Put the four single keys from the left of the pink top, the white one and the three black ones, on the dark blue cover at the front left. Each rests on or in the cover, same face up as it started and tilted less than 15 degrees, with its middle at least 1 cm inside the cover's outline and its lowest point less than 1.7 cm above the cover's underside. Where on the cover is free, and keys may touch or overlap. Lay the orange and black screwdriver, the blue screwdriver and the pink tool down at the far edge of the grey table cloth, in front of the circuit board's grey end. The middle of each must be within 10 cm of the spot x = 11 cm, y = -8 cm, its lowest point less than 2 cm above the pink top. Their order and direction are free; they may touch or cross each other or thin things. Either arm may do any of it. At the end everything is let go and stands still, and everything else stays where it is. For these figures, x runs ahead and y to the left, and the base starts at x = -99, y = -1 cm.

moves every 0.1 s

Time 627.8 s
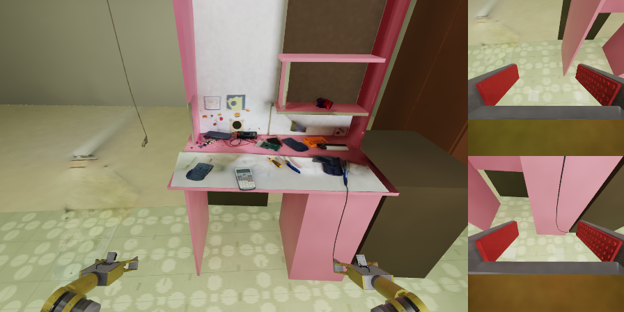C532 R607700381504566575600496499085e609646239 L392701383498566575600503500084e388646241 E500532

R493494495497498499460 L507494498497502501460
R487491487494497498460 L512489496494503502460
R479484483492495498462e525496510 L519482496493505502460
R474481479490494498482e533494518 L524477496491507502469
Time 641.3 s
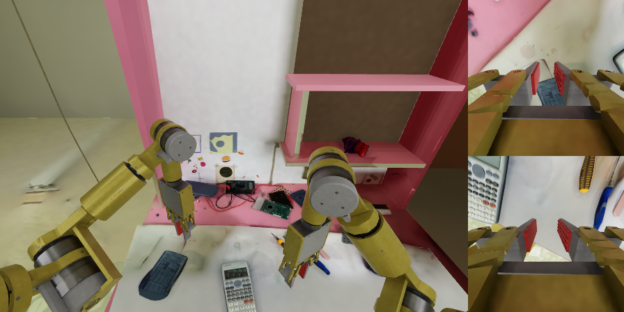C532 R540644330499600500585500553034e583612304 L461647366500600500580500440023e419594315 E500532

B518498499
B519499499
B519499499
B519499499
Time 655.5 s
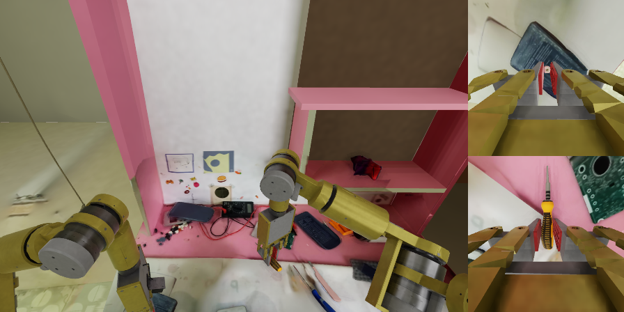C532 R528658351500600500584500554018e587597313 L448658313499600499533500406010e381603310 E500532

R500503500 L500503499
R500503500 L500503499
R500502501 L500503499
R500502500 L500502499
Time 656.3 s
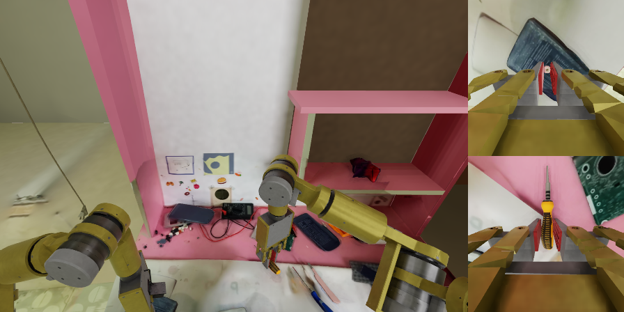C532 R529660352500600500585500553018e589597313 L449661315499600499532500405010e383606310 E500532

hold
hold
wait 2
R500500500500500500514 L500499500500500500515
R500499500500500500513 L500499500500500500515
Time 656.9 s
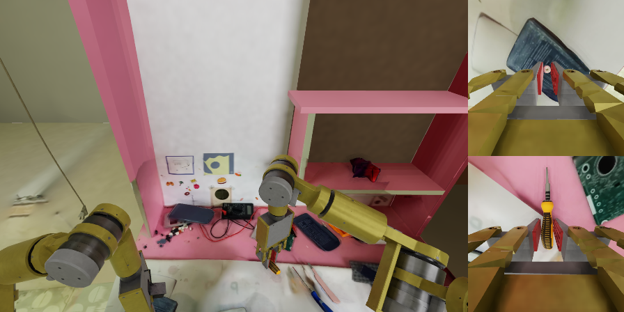C532 R529660352500600500585500553024e589597313 L449661315499600499532500405016e383606310 E500532

R500499500500500500511 L500499500500500500512e504505497
Le504505497
R501490499 L500490501
R503480498 L499480504
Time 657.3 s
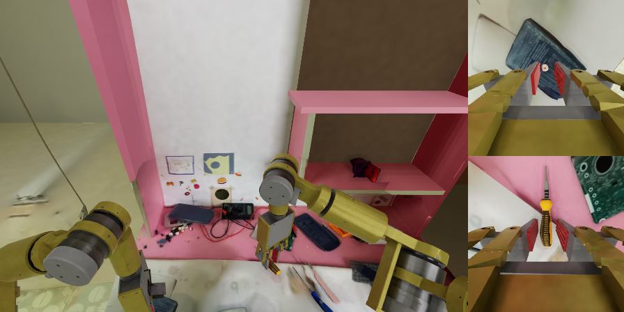C532 R530658352500600500585500553029e590597313 L449659314499600499531499405023e384604312 E500532

R516473486 L495473524500507502500e512488509
R528469474 L492469540500513504500e519487510
R533470470500499500500e521513496 L493468545500513504500
R534471469e518513495 L491469547500513505500
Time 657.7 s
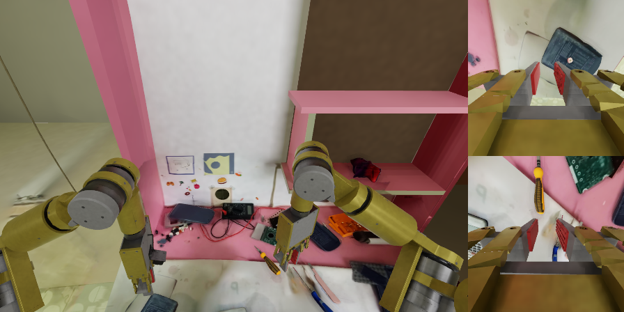C532 R542645340501600500584499553029e596599312 L446646331493600499513500401023e389595317 E500532

R533471469 L490469547500513505500e519475512
R533470469500499501500 L490469547499514505500e523478510
R520485482 L495484530499510503500
R506501495e515497501 L497497516500505502500
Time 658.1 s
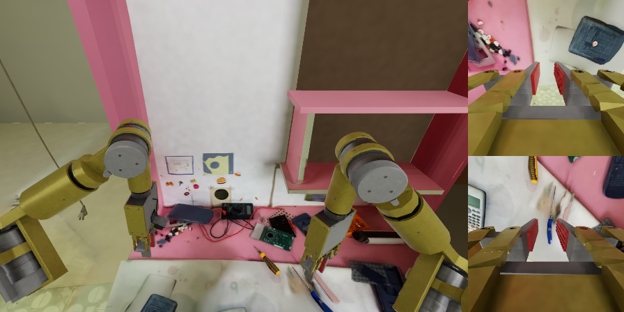C532 R552637330500600500584501554029e602601311 L443637347487599501496500400023e395586321 E500532

R504505496e515496501 L497503512500505502500e511505499
R506505497 L497503512500506502500e513509498
R505504496 L498504511499506502500
R504505496 L497504511499503502500
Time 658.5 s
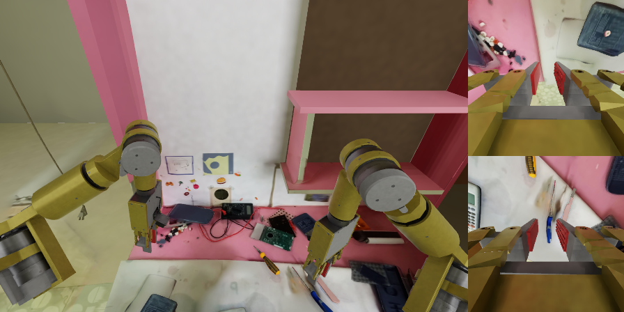C532 R554639328500600500584500554029e606602311 L441639353484599502487500401023e398588320 E500532

R503506497 L496505511
R503506497 L497505511e507507498
R503505497 L497505511e508509497
R504505497e508501499 L498505510
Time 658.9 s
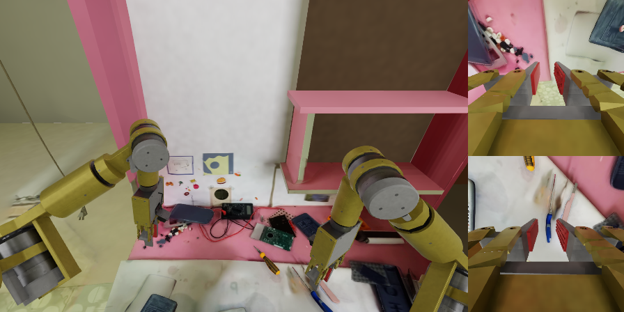C532 R555641327500600500584500554029e608604310 L440641359483598502487500401023e400588320 E500532

R504506497e508501498 L497505510
R504506497 L497505510
R503506497 L497505510
R503506497 L497506510e505503499
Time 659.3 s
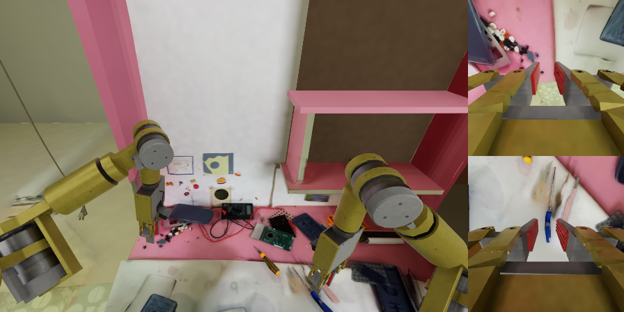C532 R557644326500600500584500554029e611605308 L439643364483598502487500401023e400587321 E500532

R503506497 L497506510e506503499
R503506498 L498506510
R503506498 L498506510
R502506497 L497507509
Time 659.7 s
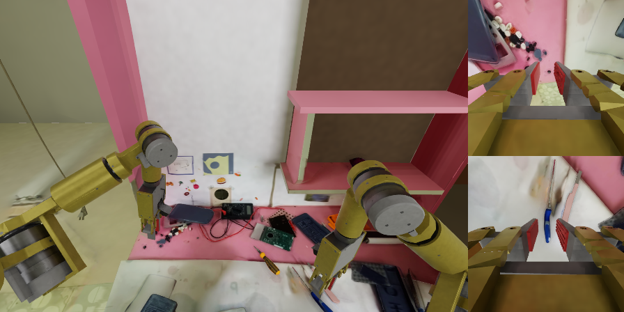C532 R558647325500600500584500554029e612607307 L438646369483598502487500401023e401586321 E500532

R503506497 L497506509
R503506498 L497506510
R502506498e499509494 L498507509
R502507498e498510493 L498508508
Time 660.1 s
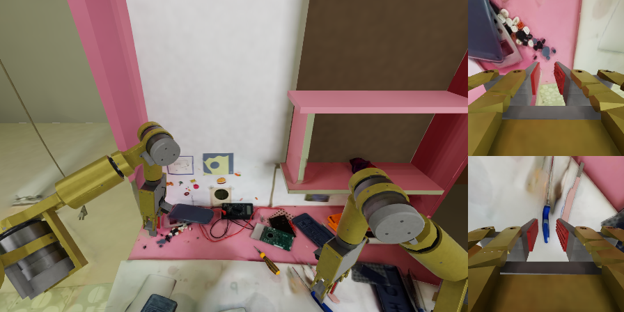C532 R559650324500600500584500554029e613610305 L437649374483599502487500401023e402585321 E500532

R501507498 L498507508
R502505498 L498506507
R502505498 L498506506e506502499
R501504499 L498506505e506502499
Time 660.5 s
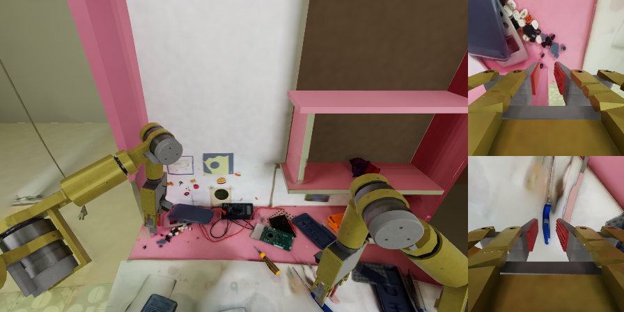C532 R560652323500600500584500554029e614612303 L436651379483598502487500401023e404584321 E500532

R501504499 L500506504
R501504499e496507495 L499506503
R501503499e495508495 L499506502
R499503499 L500505502
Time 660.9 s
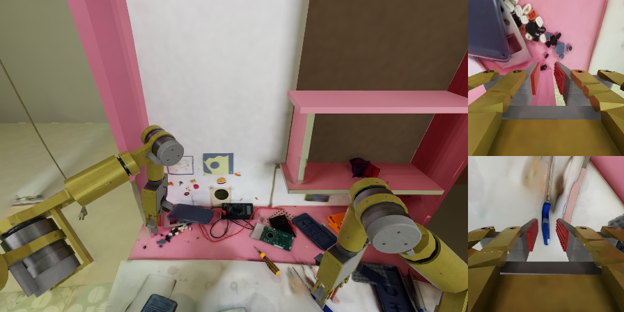C532 R560654323500600500584500554029e613614302 L436654381483599502487500401023e405584321 E500532

R500503499 L500504501
R501502499 L499504501
R501502500 L500503501
R501502500 L500503500
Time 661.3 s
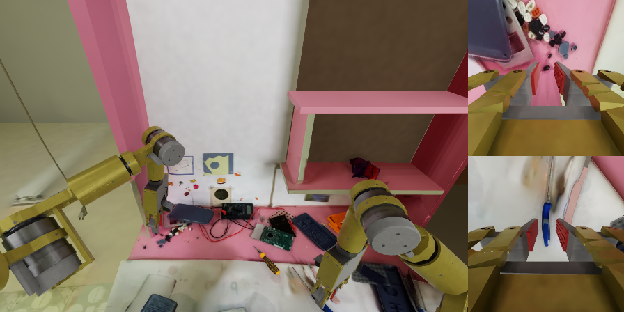C532 R560655323500600500584500554029e613615301 L435655382483599502487500401023e406583321 E500532

L500503499
R500501500e495505496 L500503499
R500501500e495506496 L500503499
R499501499 L500503499
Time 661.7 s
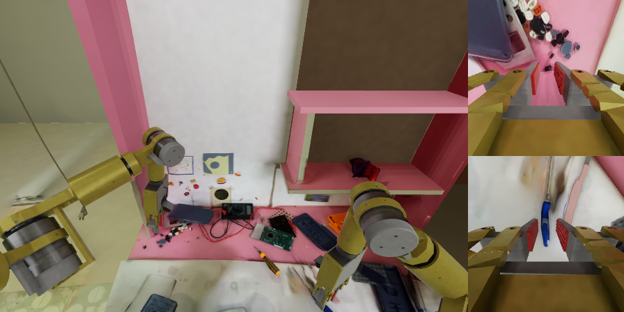C532 R560656323500600500584500554029e613617300 L435656383483599502487500401023e406583321 E500532

R500501499 L501503498
R500501500 L501503498
R500501500 L500503498
L500503498
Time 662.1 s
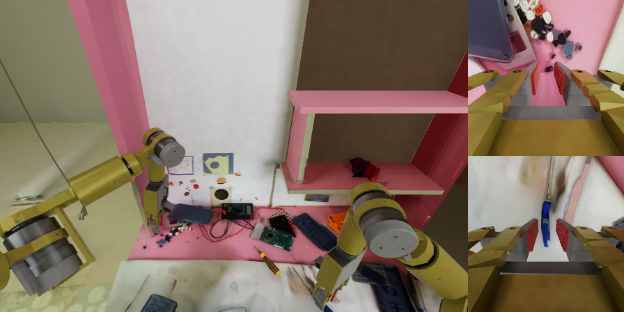C532 R560656322500600500584500554029e613617300 L435657383483599502487500401023e406583321 E500532

R500501500 L501503498
L501503498
R500501500 L500503498
Re497504497 L500503498
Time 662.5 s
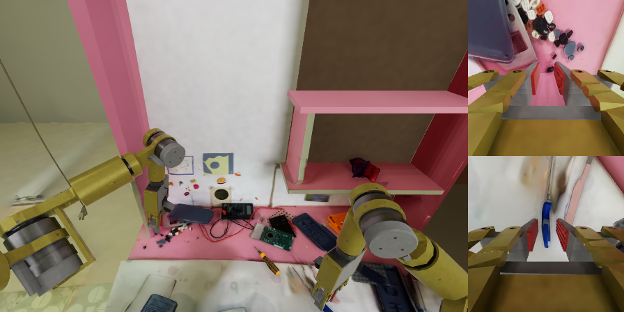C532 R560657323500600500584500554029e613617300 L435657384483599502487500401023e406583321 E500532

R500501500e496504496 L500503499
L500503498
R500500499 L501502497
L501501498
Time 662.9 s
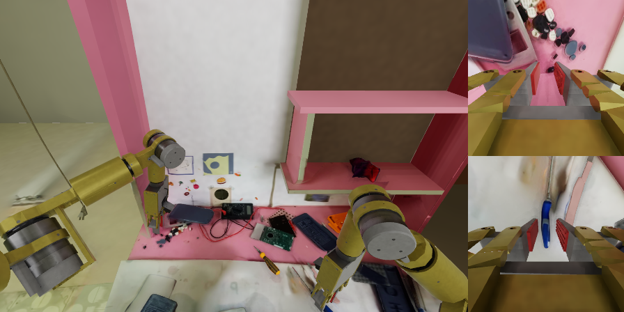C532 R560657322500600500584500554029e612618299 L435658384483599502487500401023e406583321 E500532

L501501498
L501500497
L500500498
hold
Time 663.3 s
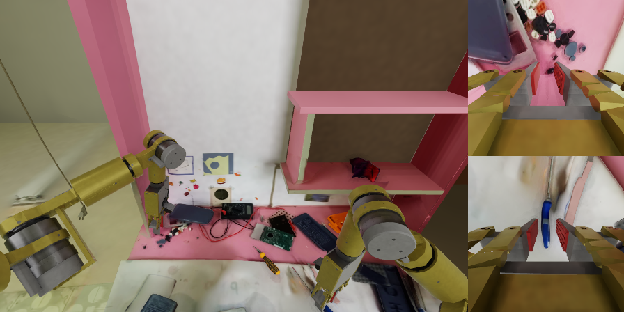C532 R560657322500600500584500554029e612618299 L435659384483599502487500401023e407583321 E500532

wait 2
R500501500 L500500499
R500501500 L499501499
R500501500 L499501499
R499502500 L499501498
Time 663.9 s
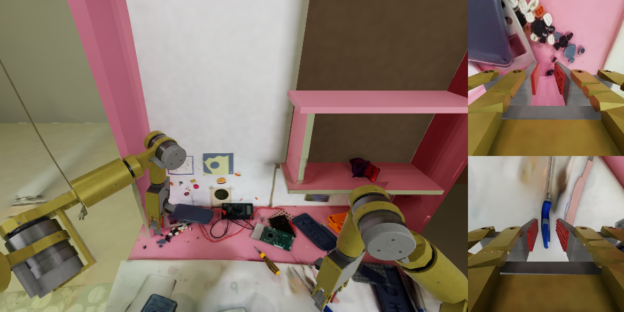C532 R560658322500600500584500554029e612619299 L436659383484599502486500401023e406584321 E500532

R499502500 L499501498
R499502500 L499502498
R499502500 L499502498
L499501499
